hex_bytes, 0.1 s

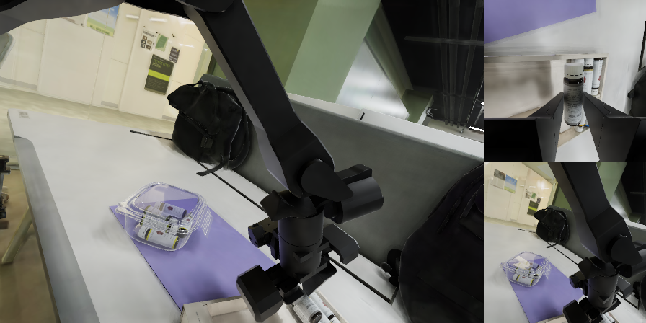R 191 251 318, 44 86 26, 74 -51 44, 21. Camera 318, 8 23 97, 94 -34 0

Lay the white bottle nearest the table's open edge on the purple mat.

7FC8147E8800800800D12
